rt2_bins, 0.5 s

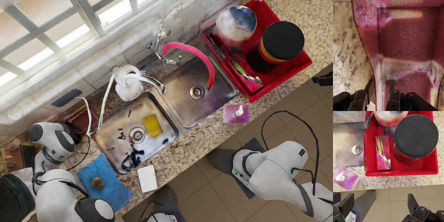R 201 -591 462, 26 -2 -97, -9 -100 0, 88. L 648 362 22, 0 -11 -99, 100 -1 0, 30. Camera 318 16 1214, 13 -9 -99, -58 -82 0

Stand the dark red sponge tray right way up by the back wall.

0 128 128 128 128 128 128 1 137 128 128 128 128 128 168
